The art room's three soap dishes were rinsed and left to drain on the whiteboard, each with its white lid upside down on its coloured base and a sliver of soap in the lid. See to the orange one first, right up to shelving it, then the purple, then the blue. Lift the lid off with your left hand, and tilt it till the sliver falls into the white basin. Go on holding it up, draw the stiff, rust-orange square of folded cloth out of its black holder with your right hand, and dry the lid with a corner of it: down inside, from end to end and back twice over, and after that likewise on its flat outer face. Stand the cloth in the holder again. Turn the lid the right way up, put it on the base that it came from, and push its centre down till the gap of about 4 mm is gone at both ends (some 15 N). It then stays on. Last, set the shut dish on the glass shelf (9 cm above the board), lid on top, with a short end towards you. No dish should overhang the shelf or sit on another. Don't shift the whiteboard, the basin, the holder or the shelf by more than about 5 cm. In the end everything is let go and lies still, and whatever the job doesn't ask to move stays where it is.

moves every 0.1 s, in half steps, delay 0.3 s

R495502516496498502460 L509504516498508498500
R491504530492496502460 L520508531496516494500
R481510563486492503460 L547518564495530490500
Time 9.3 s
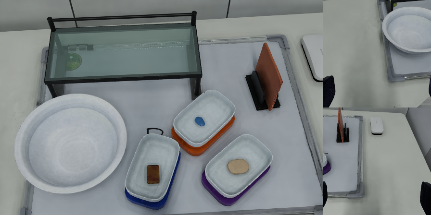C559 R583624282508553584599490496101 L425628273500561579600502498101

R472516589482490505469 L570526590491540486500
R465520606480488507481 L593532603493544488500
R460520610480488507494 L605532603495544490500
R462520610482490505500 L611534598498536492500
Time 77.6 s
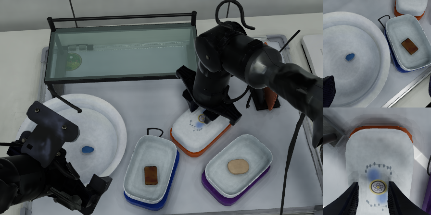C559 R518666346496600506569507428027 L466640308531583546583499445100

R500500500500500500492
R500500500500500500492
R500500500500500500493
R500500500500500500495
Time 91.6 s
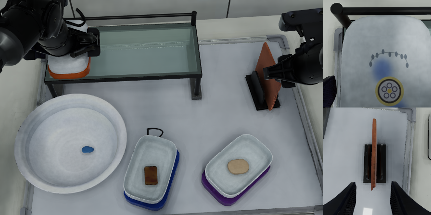C559 R556645356492587549599500516035 L449655379498590543600499506097

L502434470
L510430460498502498500
L522432453498506498500
L557452437502522492500
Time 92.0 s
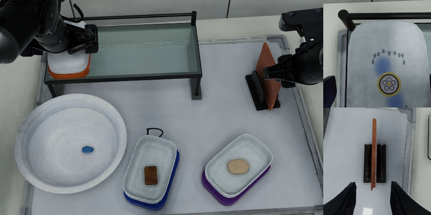C559 R556645356492587549599500516035 L449648377498589545600499506097

L584474422505534486500
L609500411507546480500
L623512410511550479500
R498500500 L627518408515550477500
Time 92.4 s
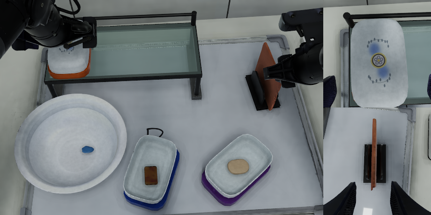C559 R556645356492587549599500516035 L454639368505589545600496497097

L629522408519546477500
L625526412521542479500
L623528412521540481500
L616530414523536485500
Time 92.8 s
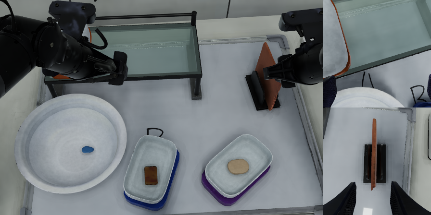C559 R556645356492587549599500516035 L474642352528585546594486469097

L614532414525532487500
L608532417526528491500
L604532419528526493500
L596532425528522495500
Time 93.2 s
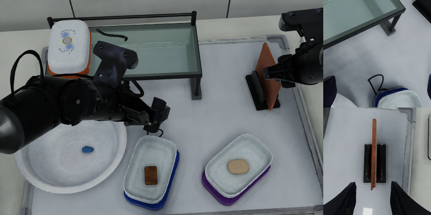C559 R556645356492587549599500516035 L494648337545576546583483447097

L590536428526520495500
L575538434524518499500
L567536439522514499500
L555532449518512499500
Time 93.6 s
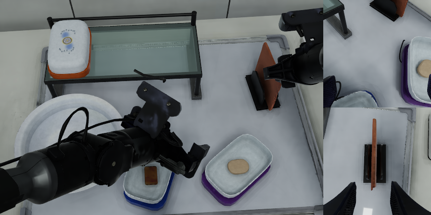C559 R556645356492587549599500516035 L511652324555567550573490433097

L546530456516508499500
L534526468510506501500
L523522475508504500500
L509516486
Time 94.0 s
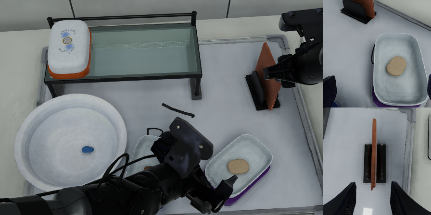C559 R556645356492587549599500516035 L521657315560560552567497426097

L502514494
L498512496
L496514496
L496514496
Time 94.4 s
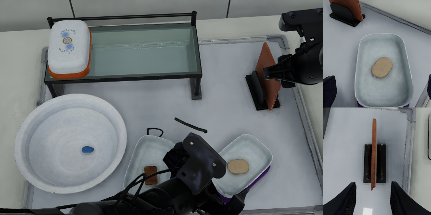C559 R556645356492587549599500516035 L525658312562558553565500424097

L496514496
L498510496
L498506498
hold
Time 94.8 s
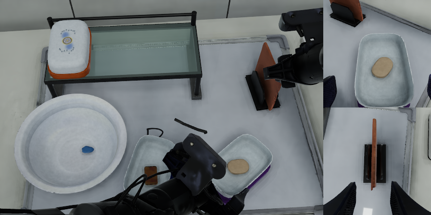C559 R556645356492587549599500516035 L524659312561558553566500424097

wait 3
L504508502498500502500
L508516504496500504500
L515534511494500508500
L523544517492500510500
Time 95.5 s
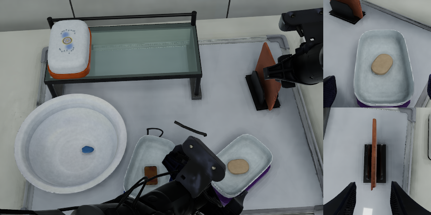C559 R556645356492587549599500516035 L524660312561559553566500425097

L523548517492500510500
L521544515492502510500
L513528513494500506500
L509514510496500504500
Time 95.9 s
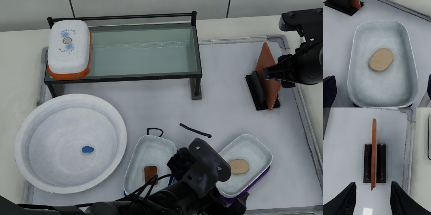C559 R556645356492587549599500516035 L527667313558564551566500425097

L506502506
L506498506
L504496504498502500491
L504496504498502500491
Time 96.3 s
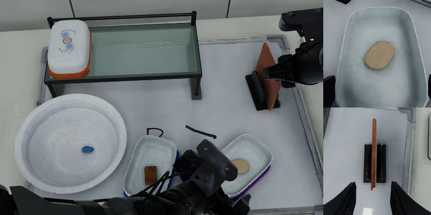C559 R556645356492587549599500516035 L528671314556566550566500425097

L504496504500502500482
L504494504500502500482
L504496502500502500482
L502496502500502500482
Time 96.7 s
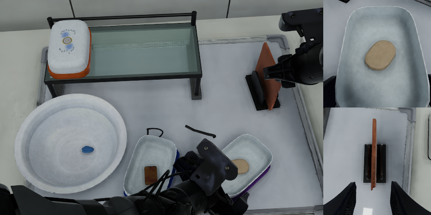C559 R556645356492587549599500516035 L528672314556567549566500425082

L502496502500500500482
L502498500500500500491
L502498500500500500491
L500498500500500500491
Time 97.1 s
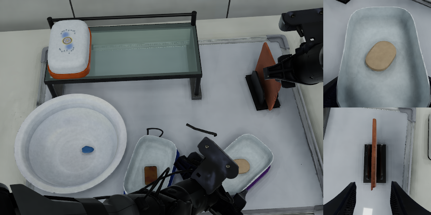C559 R556645356492587549599500516035 L528671314556567549566500425077

hold
hold
hold
L498488502502500498490
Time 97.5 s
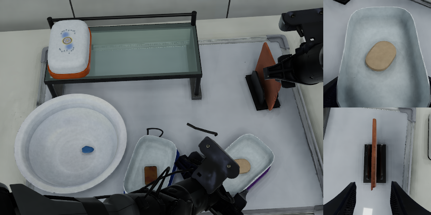C559 R556645356492587549599500516035 L529671314556567548565500424077

L498478506506500496490
L469458514514502499490
L443442523522504501490
L404438531530506509490
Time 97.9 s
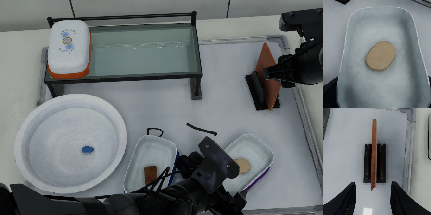C559 R556645356492587549599500516035 L529671314556567549565500424077

L380442536535506518490
L364446535539508524490
L360448535539508526490
L360450533539508528490
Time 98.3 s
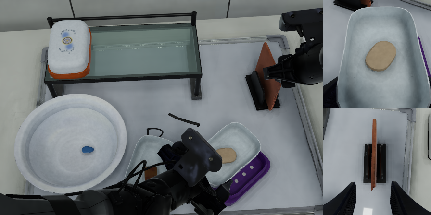C559 R556645356492587549599500516035 L516662319555563555564511424077

L360450533541508528490
L358454531540506532490
L358456529540506532490
L358464527540504536490
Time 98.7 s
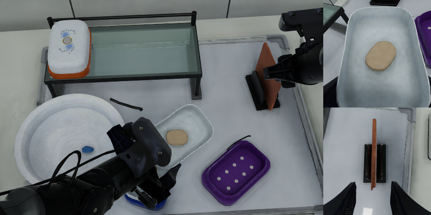C559 R556645356492587549599500516035 L492655325547560565557535426077

L359470525542502538490
L357478523542502542490
L357484521542500544490
R500508506 L381484518542506546490
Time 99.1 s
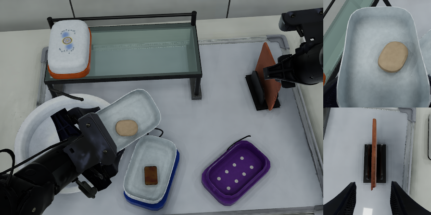C559 R556644356492587549599500516035 L468649330537554576547560435077

R498516510 L403480515540514548490
R497532520 L449468511541526552490
R495548530 L486464507541538554490
R494556538 L510462502541544556490
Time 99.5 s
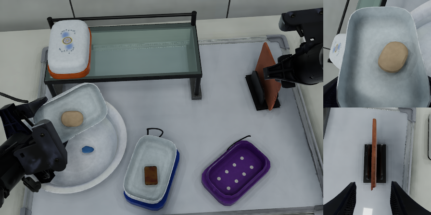C559 R556645356492587549599500516035 L445647335524544586528582450077

R494560540 L518462501539546556490
R494552536 L522466497539546556490
R496544534 L524464495541546556490
R501528524 L524464491543548556490
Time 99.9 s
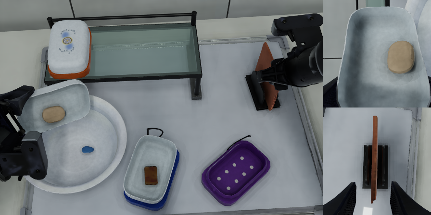C559 R555654360491587548599500517035 L443642336531534589491594467077

R503514516 L527468487543548556490
R503506510 L527474481543548554490
R504502508 L527478475541548554490
R506502508 L525484471541548552490
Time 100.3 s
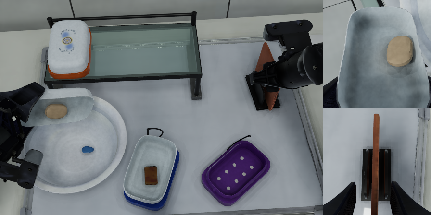C559 R554659363491587548599501517035 L445637336544527586455589495077

R506502508 L524490467539548552490
R506504508 L520494469532540542490
R504502506 L517498473524532531490
R502502502502500500464 L513498483513520515490
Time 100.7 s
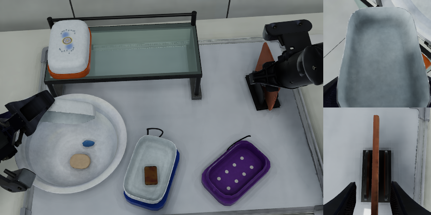C559 R554659364491587548599501516035 L448634332557523579433569528077

R502500502502502500464 L509498488506510506490
R500500500500502500479 L506498494
R500502498498500500495 L504498496
R500502496498500500495 L504498496
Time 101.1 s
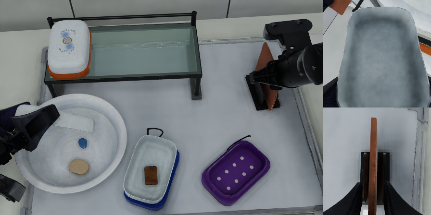C559 R554659365491586550599500516006 L449633330563524574429556543077

R500502496498500500495 L504498496
L504498496
L504498496
L502498498
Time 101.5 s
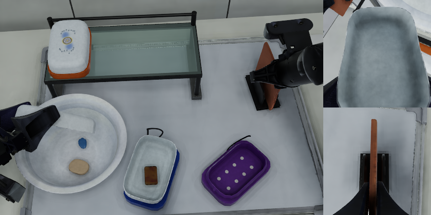C559 R554659365492586550599500516006 L449634330563525573429556543077

hold
hold
hold
hold
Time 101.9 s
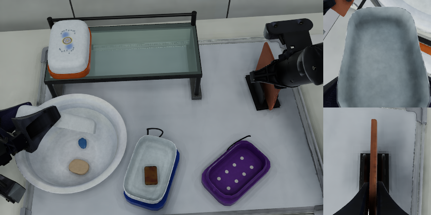C559 R554659365492586550599500516006 L449633329564524573429556544077

R500490498
R500478498
R500450498
R498422502
R496402502 L502500500
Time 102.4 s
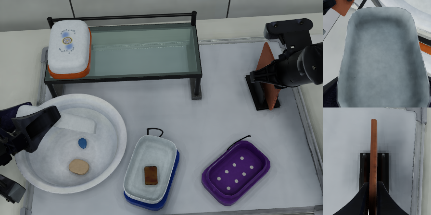C559 R555659364492587548599500515006 L449633329564524573430556544077

R494396500506498500495 L502500500498500498490
R473406475506496502495 L514500505487494485490
R452416454506494502495 L526502509477490475490
R428430426506492502495 L539502514462482462490
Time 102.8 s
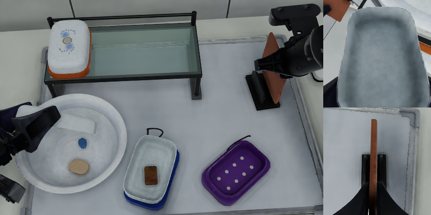C559 R555647364493588548599500514006 L449633329564524573430556543077

R415440408506492502495 L545506520450474453490
R411450395506490502495 L549506522445470447490
R411452393508490502495 L549502524443468445490
R413452394510490504495 L551500523445468445490
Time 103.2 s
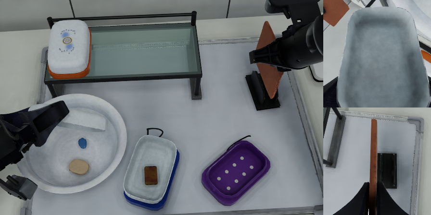C559 R545634354489586549598502518006 L456634330564525573439574528077

R415452396510490506495 L553500523445470447490
R419454400510490506495 L553502519444470449490
R421456404510490506495 L553504517444472449490
R428460414512490509495 L549508512448474453490
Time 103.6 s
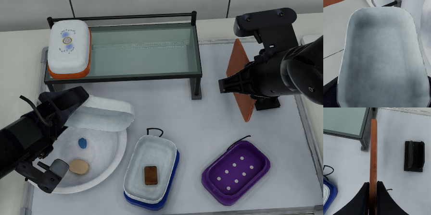C559 R529627336484584551597503525006 L465634333561529574463593494077

R434462423512492509495 L548512510450476457490
R443466437512492509495 L542512508458480466490
R450470449512494507495 L538512506461484470490
R460470462512494507495 L532512504469486476490
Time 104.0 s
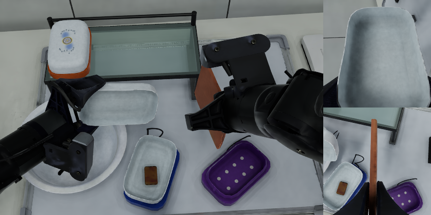C559 R516620320477581554595506531006 L474633334559533574491593465077

R463470470512494509495 L528512501473488481490
R471472481510496508495 L524510501479490485490
R475476489510496506495 L520510501483492487490
R486490509508498504495 L516508501486494491490
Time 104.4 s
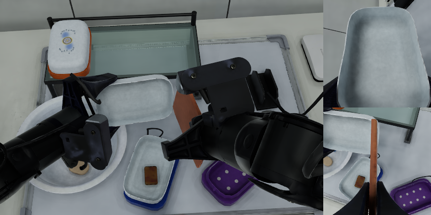C559 R509618312473579556594507535006 L480634335559537572508586450077

R493502526508500502495 L510508501490496496490
R498514542506502500495 L506508502492498498490
R499524552506502498495 L504508502
R502526544506502496495 L504508502
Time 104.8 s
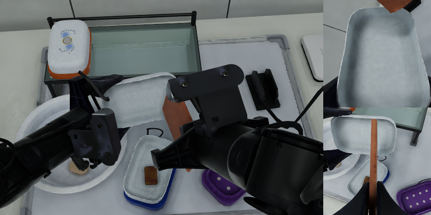C559 R506616311471577557593509535006 L482634334559538572514582445077

R500522534506500496495 L504508502
R497512522504496498495 L504508502
R495504514 L502504500
R494502508504496500495
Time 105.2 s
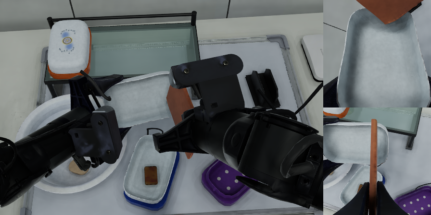C559 R508620318474576559595507532006 L482635335558539572516581443077

R492502504
R492502502
R492502502
R492502502
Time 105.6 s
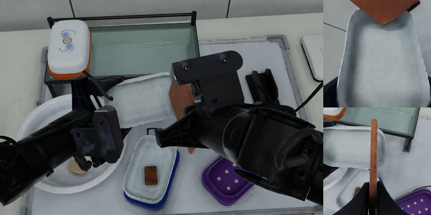C559 R508620319475576560595507532006 L482635335558540571515581443077

R496502502
hold
hold
hold
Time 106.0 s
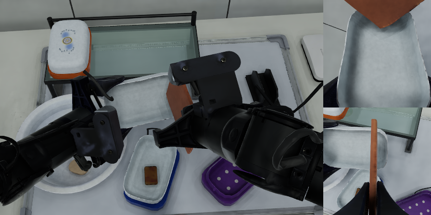C559 R507621320473576560594507533006 L482635335558540571515581443077

hold
R500502504
R499504510
R498504510
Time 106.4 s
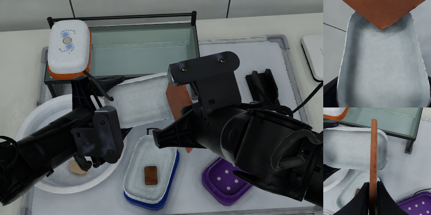C559 R507621320473575560594507533006 L482635335558540571515581443077

R499504514
R499504516498500500495
R499502514
R498498508
R500496506
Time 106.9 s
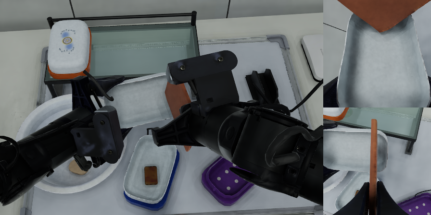C559 R507622322474575560594506533006 L482635335558540571515581443077

R500494504
R500494504
R500494506
R500496504
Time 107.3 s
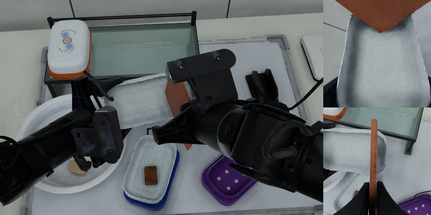C559 R507622322474576560594506534006 L482636335558540571515580442077

R500496504
hold
hold
hold
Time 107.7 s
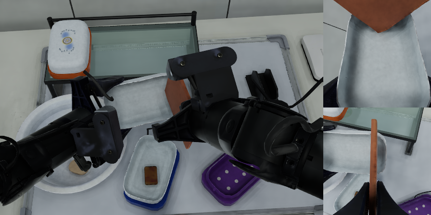C559 R507622322473576559594507533006 L482636335558540571515580442077

hold
R494498496
R488498491500498500495
R471498487498494504495
R457498484498490508495
R441500481498486510495
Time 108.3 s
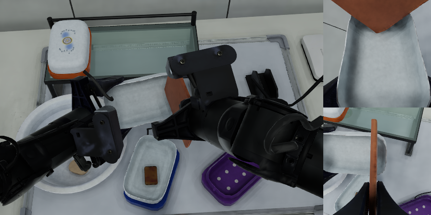C559 R506621323473576560594507533006 L482636335558540571515580442077

R429500476497482512495
R427502478497482512495
R429502478497482512495
R443502483498484510495
